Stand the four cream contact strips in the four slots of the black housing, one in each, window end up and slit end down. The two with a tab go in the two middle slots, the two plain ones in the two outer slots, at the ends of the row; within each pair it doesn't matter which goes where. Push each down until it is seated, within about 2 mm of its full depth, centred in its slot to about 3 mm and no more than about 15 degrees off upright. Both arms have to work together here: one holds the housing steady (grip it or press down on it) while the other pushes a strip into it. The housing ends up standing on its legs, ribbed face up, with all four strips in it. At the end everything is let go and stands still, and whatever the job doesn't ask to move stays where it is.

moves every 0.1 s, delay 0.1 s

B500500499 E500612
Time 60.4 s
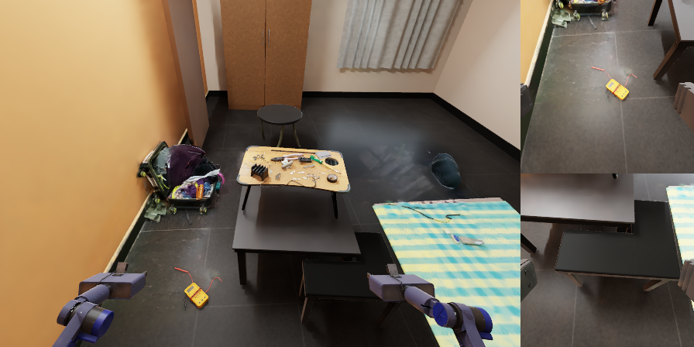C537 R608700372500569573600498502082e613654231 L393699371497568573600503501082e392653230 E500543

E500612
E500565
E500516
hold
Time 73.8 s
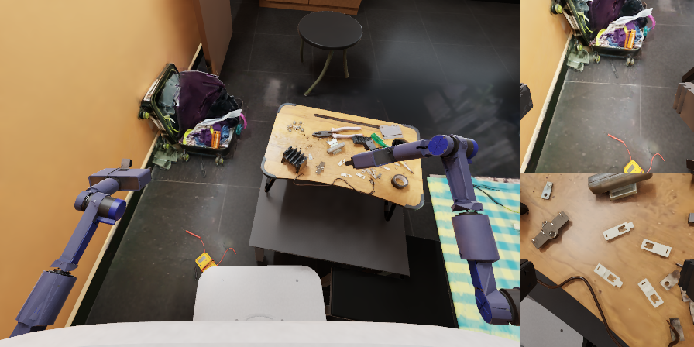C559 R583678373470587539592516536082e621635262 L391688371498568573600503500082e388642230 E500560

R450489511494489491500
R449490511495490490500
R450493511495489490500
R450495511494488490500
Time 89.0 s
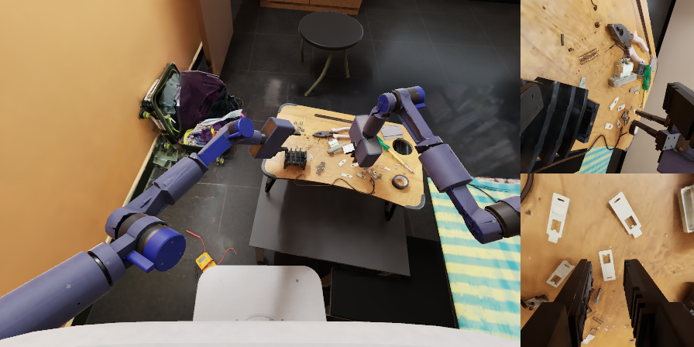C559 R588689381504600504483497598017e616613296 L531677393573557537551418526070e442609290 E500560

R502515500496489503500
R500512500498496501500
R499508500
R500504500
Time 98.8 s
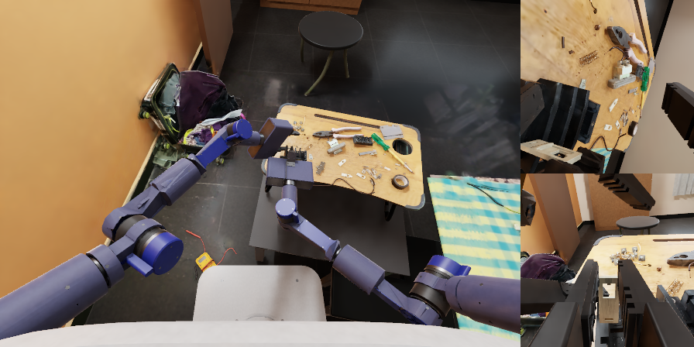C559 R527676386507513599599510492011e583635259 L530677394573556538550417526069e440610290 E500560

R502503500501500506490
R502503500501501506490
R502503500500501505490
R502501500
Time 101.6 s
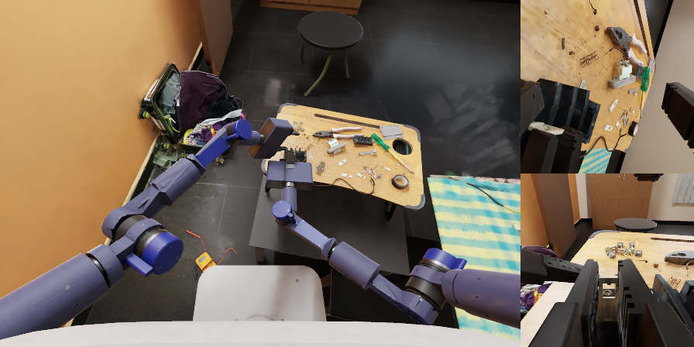C559 R528681387508513599600500492011e581634263 L530677394573556538550417525069e440610290 E500560

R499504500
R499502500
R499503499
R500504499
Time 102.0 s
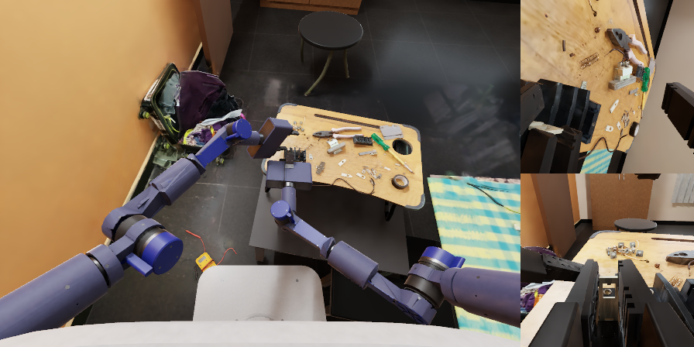C559 R527681387508512599600500492011e580633263 L530677394573556539550417525069e440610290 E500560

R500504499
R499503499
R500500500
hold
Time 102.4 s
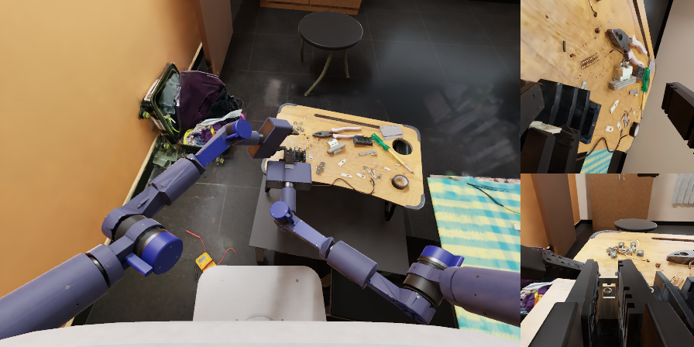C559 R527682387508512599600500492011e579633264 L530677394573556539550417525069e440610290 E500560

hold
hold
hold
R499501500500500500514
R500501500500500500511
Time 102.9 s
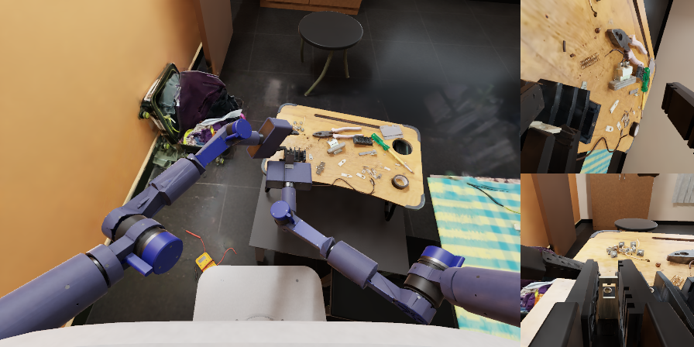C559 R528682387508512599600500492015e580633264 L530677394573556539550417525069e440610290 E500560

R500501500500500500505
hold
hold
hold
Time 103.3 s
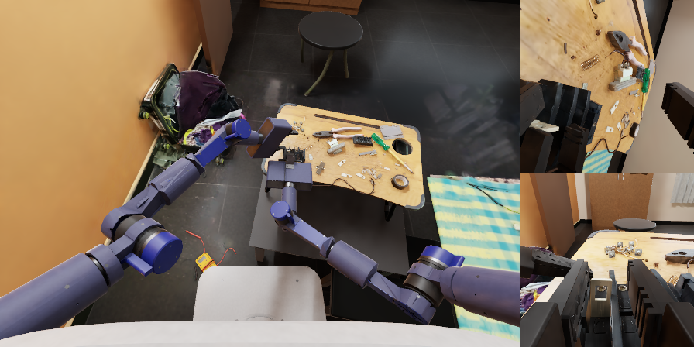C559 R528682388508512599600500492021e580633263 L529677395573556539550417525069e440610291 E500560

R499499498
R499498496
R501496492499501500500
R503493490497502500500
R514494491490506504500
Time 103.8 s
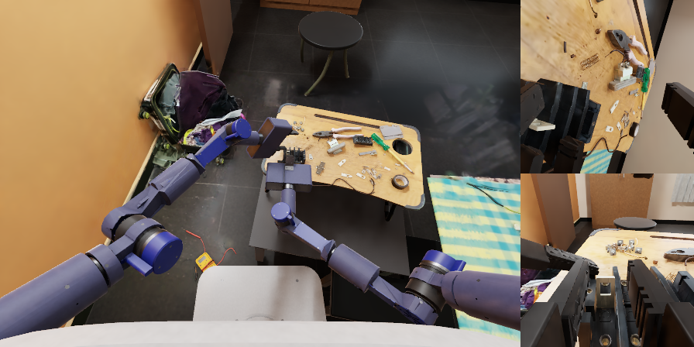C559 R527681385508514599600499492021e581635260 L529677394573556539550417525069e440610291 E500560

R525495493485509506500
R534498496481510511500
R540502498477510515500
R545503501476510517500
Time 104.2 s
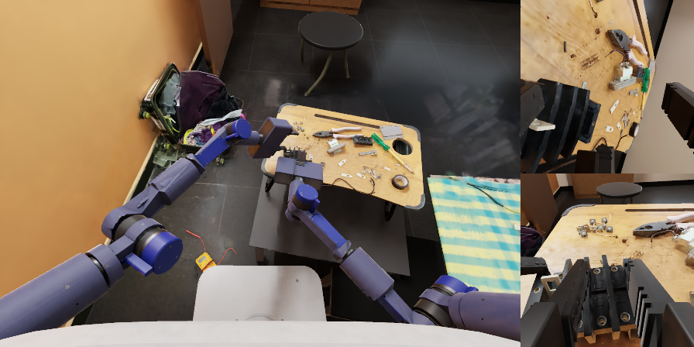C559 R541680382517545588597508477021e584638253 L530677394573556539550417525069e440610291 E500560

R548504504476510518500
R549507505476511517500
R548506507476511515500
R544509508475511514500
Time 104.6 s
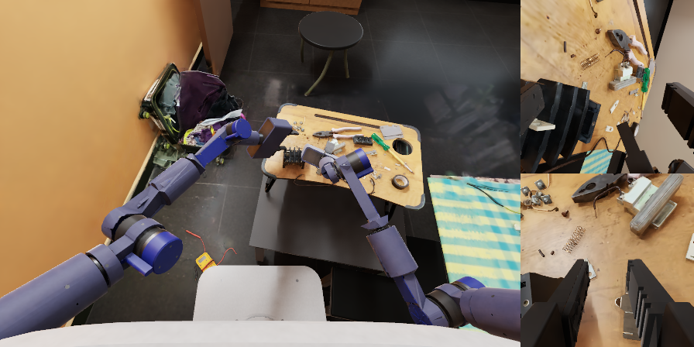C559 R562683384514578561588518457021e589636262 L530677394573556539550417525069e440610291 E500560

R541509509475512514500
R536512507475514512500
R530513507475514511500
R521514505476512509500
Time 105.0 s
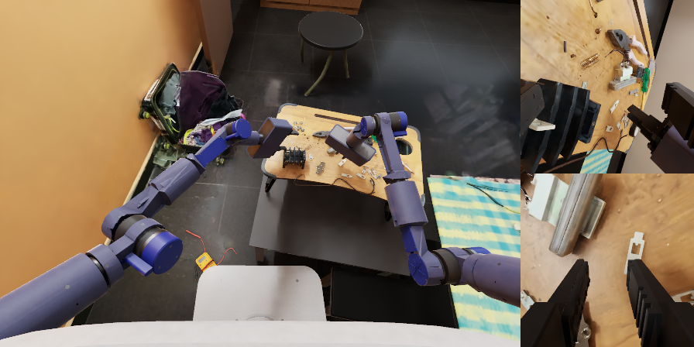C559 R578689386507595529576513437021e590628280 L530677394573556539550417525069e440610291 E500560

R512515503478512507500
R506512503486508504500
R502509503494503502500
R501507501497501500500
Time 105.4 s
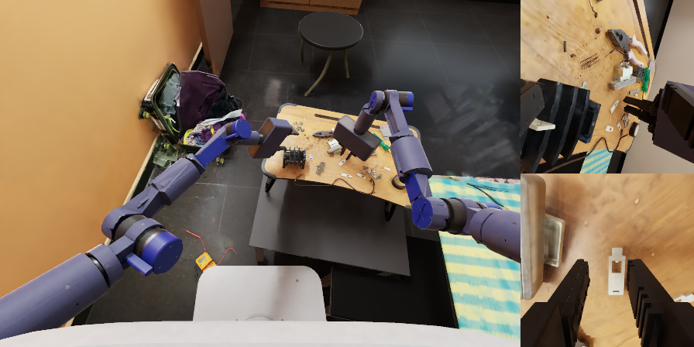C559 R582695388500600502566502425021e590612299 L530677394573556539550417525069e440610291 E500560

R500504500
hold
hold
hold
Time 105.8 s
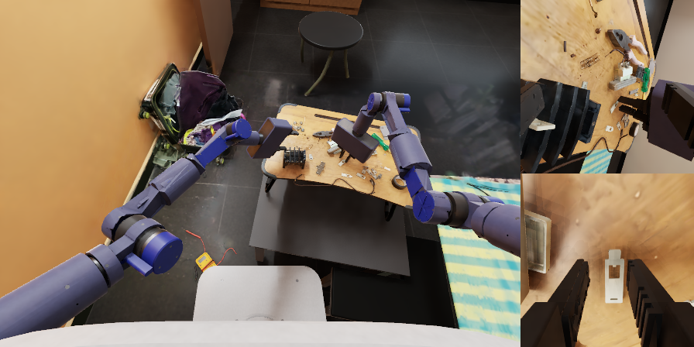C559 R582697387500600500566500425021e590610301 L530677394573556539550417525069e440610291 E500560

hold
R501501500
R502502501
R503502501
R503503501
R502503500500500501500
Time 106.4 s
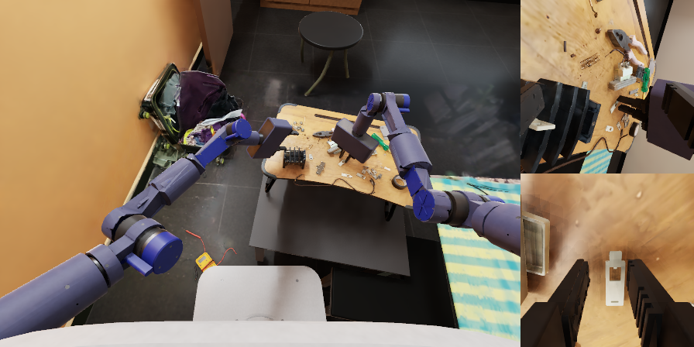C559 R582698387500600500566500425021e590610302 L530677394573556539550417525069e440610291 E500560

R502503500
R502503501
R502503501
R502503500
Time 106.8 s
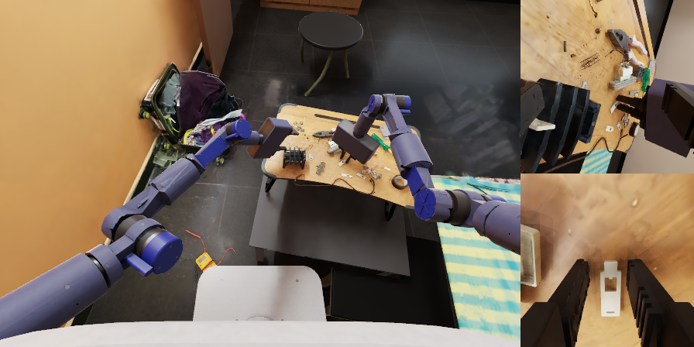C559 R584699388500600500566500425021e591609302 L530677394573556539550417525069e440610291 E500560

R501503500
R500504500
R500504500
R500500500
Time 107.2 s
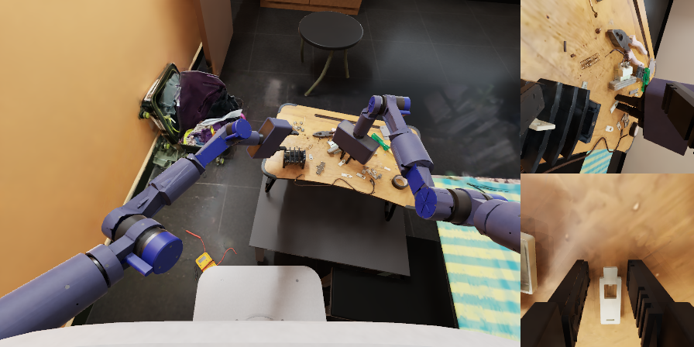C559 R584700388500600500566500425021e591609303 L530677394573556539550417525069e440610291 E500560

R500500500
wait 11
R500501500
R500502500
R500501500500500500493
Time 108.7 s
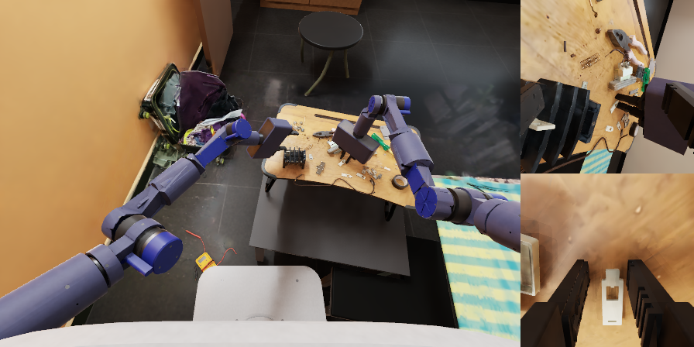C559 R584700388500600500566500425021e591609303 L530677394573556539550417525069e440610291 E500560

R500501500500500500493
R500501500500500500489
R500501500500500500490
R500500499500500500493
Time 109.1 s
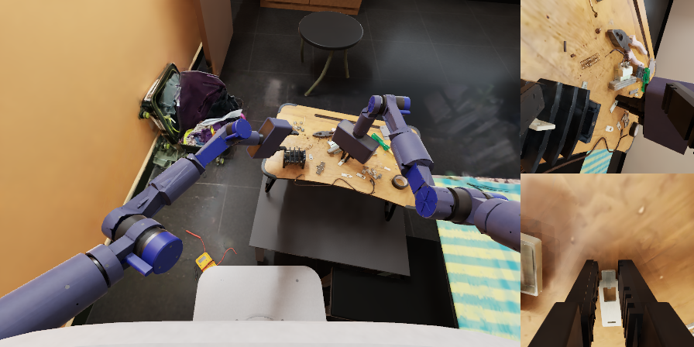C559 R584700388500600501566501425011e591608303 L530677394573556539550417525069e440610291 E500560

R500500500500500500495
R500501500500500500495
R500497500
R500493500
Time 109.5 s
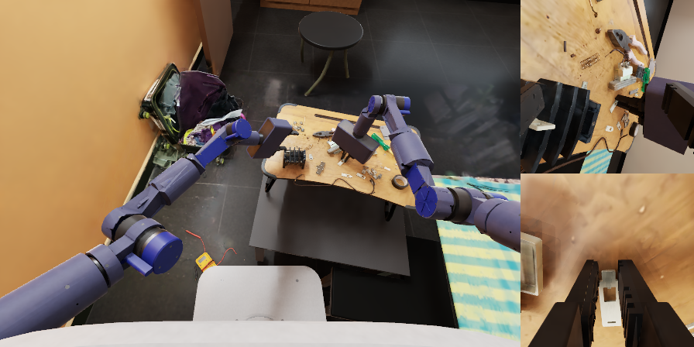C559 R584700388500600501566501425011e591610302 L530677394573556539550417525069e440610291 E500560

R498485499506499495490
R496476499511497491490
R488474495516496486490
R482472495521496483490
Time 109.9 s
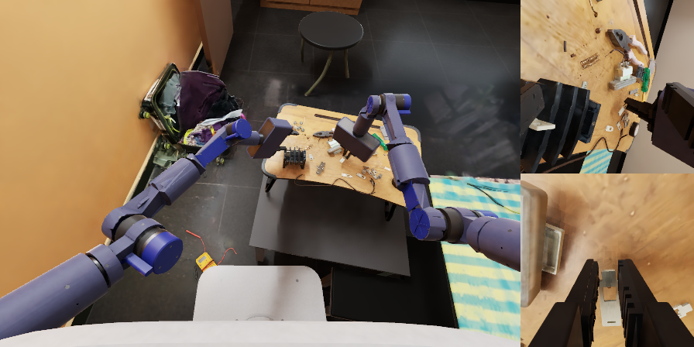C559 R583690389513598517568504427011e588620290 L530677394573556539550417525069e440610291 E500560

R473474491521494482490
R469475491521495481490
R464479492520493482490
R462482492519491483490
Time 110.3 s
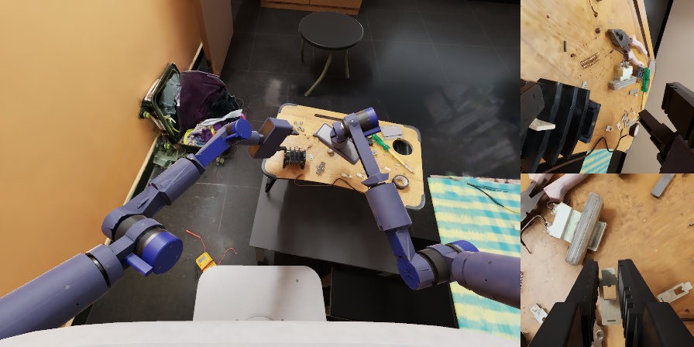C559 R570679385536580548575506434011e584630273 L530677394573556539550417525069e440610290 E500560

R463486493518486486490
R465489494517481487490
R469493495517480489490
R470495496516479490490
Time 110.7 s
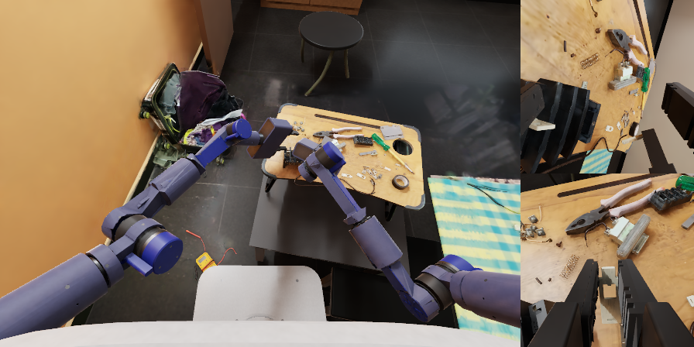C559 R556674384535559573588505453011e585635263 L530677394573556539550417525069e440610290 E500560

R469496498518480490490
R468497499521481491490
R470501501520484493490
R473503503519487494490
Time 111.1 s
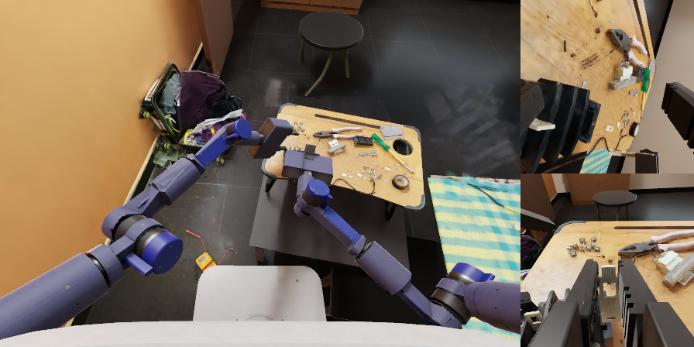C559 R542672383517529594598503482011e593638257 L530677394573556539550417525069e440610290 E500560

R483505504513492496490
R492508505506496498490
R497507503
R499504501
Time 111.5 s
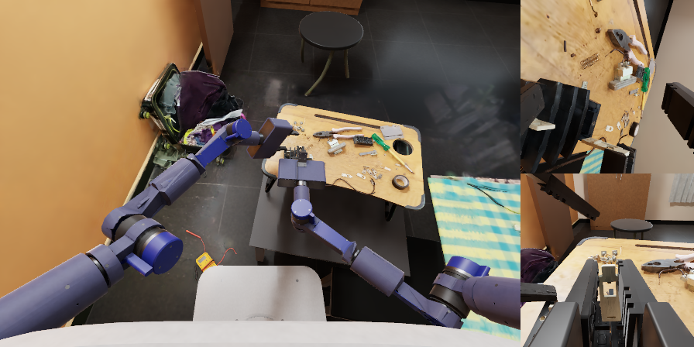C559 R537675385508513599600500492011e593637259 L530677394573556539550417525069e440610290 E500560

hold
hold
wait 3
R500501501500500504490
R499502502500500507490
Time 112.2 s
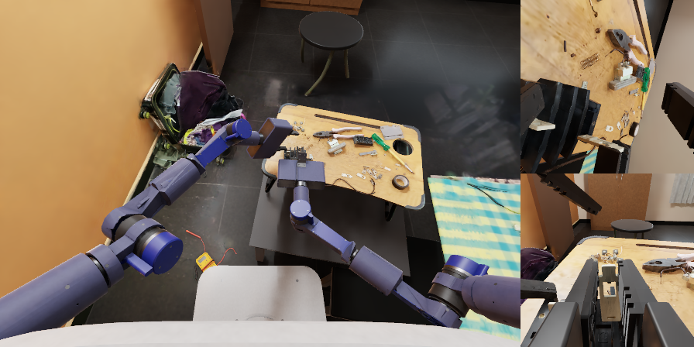C559 R536676385507513599600503492011e593637260 L530677394573556539550417525069e440610290 E500560

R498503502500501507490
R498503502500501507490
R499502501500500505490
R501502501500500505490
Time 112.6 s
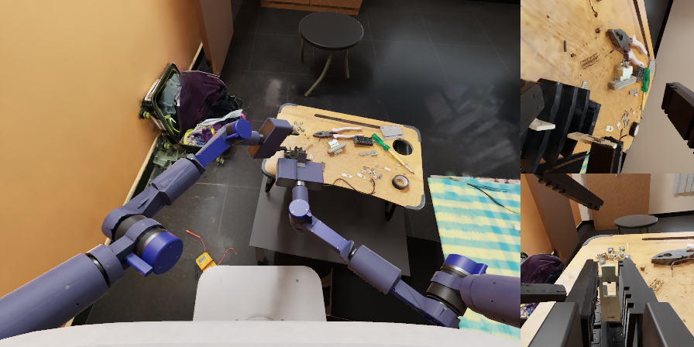C559 R535677386506514599599513492011e592637260 L530677394573556539550417525069e440610290 E500560

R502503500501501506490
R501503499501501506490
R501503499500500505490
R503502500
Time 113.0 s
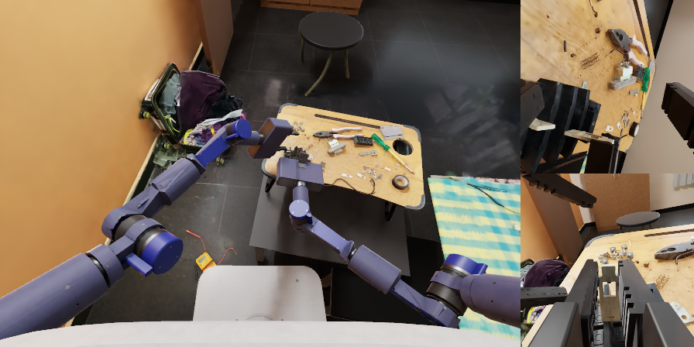C559 R535677386506513599597521491011e592637260 L530677394573556539550417525069e440610290 E500560

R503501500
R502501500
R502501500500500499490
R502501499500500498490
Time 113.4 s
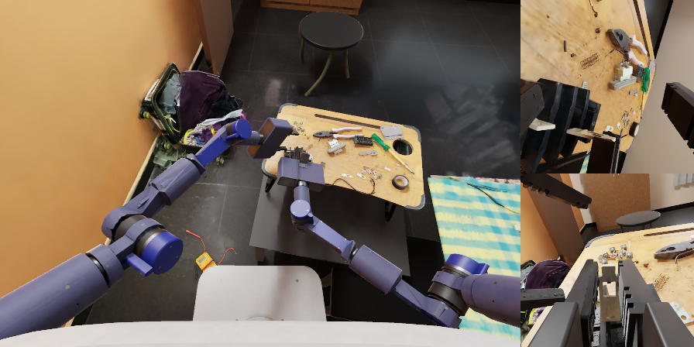C559 R536677386506513599597521491011e593637260 L530677394573556539550417525069e440610290 E500560

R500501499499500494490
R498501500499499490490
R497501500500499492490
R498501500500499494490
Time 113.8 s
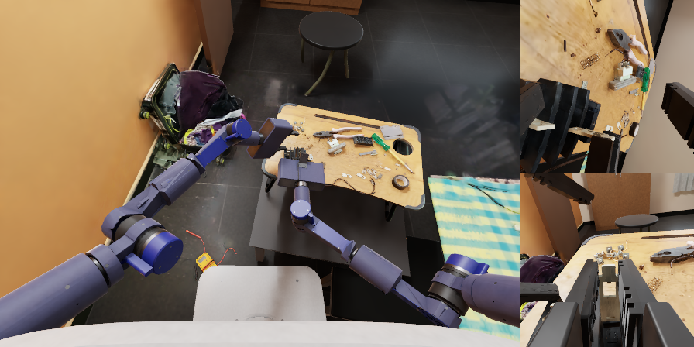C559 R536678386506513599599512492011e593637260 L530677394573556539550417525069e440610290 E500560

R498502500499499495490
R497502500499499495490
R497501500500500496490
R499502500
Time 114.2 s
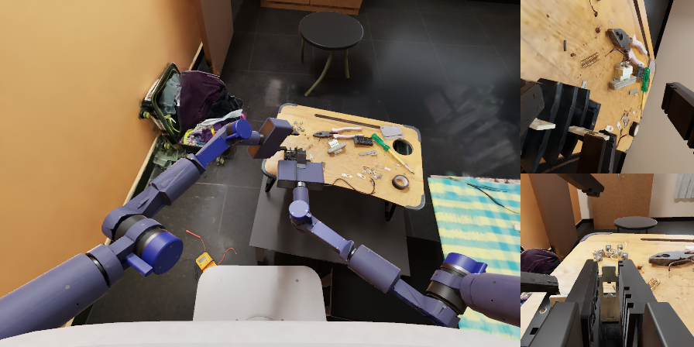C559 R536679386506514599600504493011e592636261 L530677394573556539550417525069e440610290 E500560

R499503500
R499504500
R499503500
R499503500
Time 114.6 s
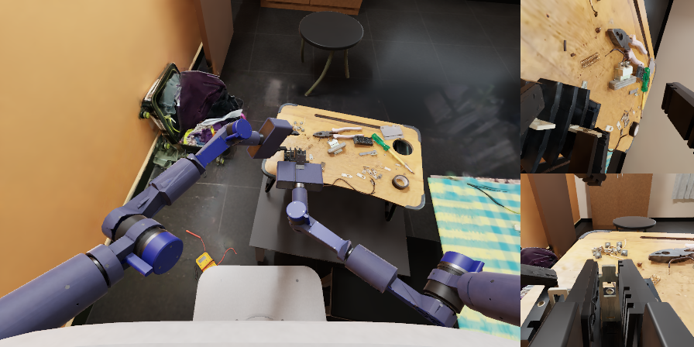C559 R535680386507514599600503492011e591636261 L530677394573556539550417525069e440610290 E500560

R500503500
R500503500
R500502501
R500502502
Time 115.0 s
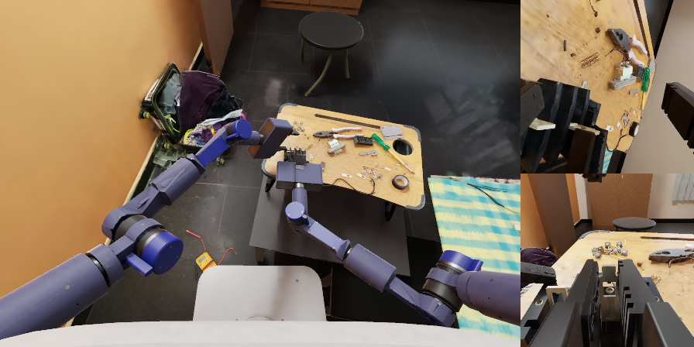C559 R535681386507513599600502493011e590636262 L530677394573556539550417525069e440610290 E500560

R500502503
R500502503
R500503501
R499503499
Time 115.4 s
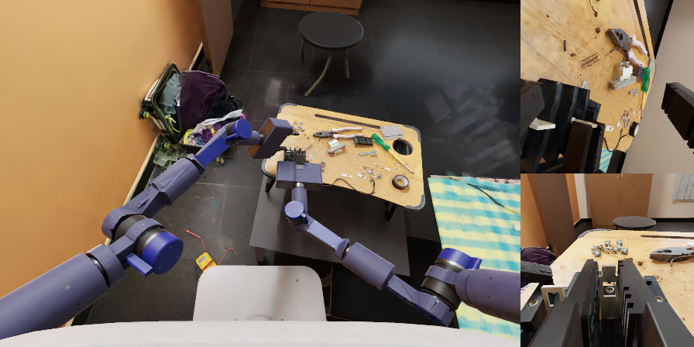C559 R536682387507513599600503492011e589635263 L530677394573556539550417525069e440610290 E500560

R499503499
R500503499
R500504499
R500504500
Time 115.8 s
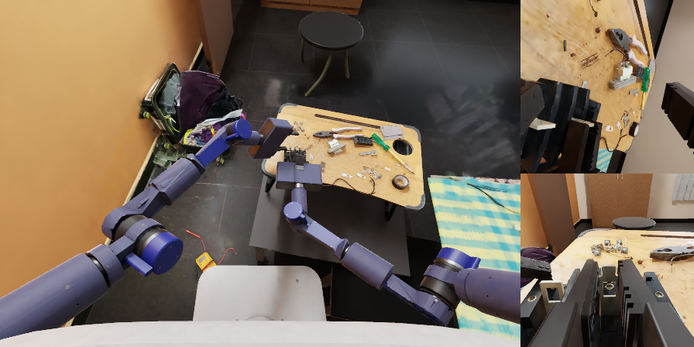C559 R536683387507513599600502492011e589635263 L530677394573556539550417525069e440610290 E500560

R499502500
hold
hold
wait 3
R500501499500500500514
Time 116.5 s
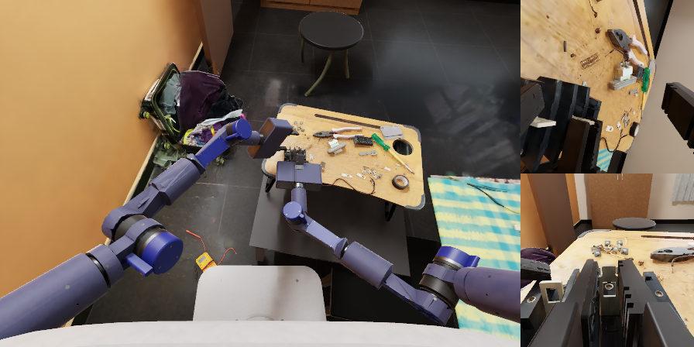C559 R535683387507512599600502493011e589635263 L530677394573556539550417525069e440610290 E500560

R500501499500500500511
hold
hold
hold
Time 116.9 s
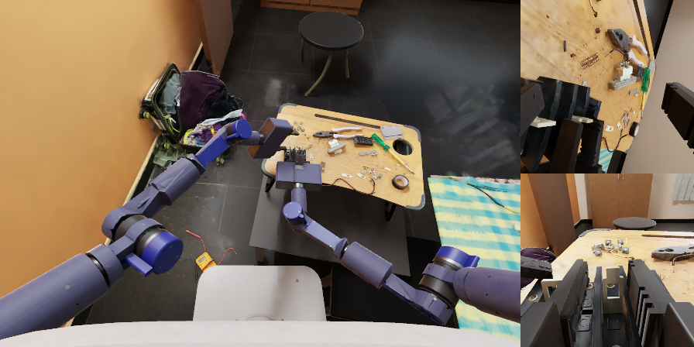C559 R535683387507512599600502493022e589635263 L530677394573556539550417525069e440610290 E500560

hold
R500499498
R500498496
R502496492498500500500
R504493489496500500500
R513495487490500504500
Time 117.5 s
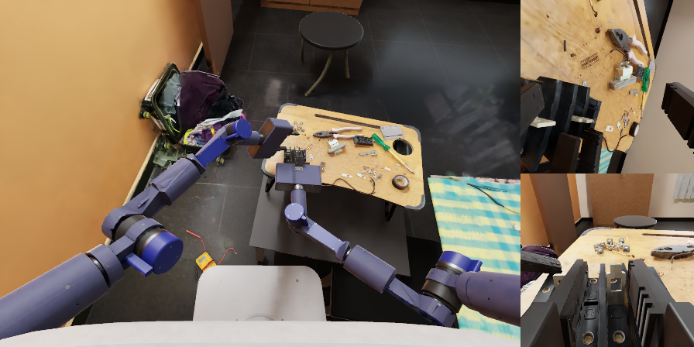C559 R535681384506515599600502493022e591636260 L530677394573556539550417525069e440610290 E500560

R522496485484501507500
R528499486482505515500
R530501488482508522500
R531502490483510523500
